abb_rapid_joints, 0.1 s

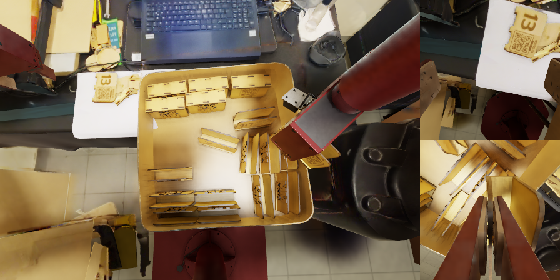R joints 43 81 5 -99 100 95 51, 448 -153 213, 0 0 -100, 65 -76 0, 2. L joints -20 57 -30 -112 -74 114 -84, 573 370 180, 20 5 -98, 25 -97 0, 74. Base. Head 0 78. Camera 358 1 558, 21 -1 -98, -1 -100 0
T_ROB_R: MoveAbsJ [43.3,80.7,5.3,-99.5,99.9,95.2,50.6], vmax, fine, tool0;
T_ROB_R: g_MoveTo 2.5;
T_ROB_L: MoveAbsJ [-20.2,56.9,-30.2,-111.7,-73.6,114.2,-84.0], vmax, fine, tool0;
T_ROB_L: g_MoveTo 74.0;
Set_base [0.0,0.0,0.0];
Set_head [0.0,77.9];

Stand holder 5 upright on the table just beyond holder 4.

T_ROB_R: MoveAbsJ [41.7,75.2,5.9,-95.6,98.3,97.2,25.7], vmax, fine, tool0;
T_ROB_R: g_MoveTo 0.0;
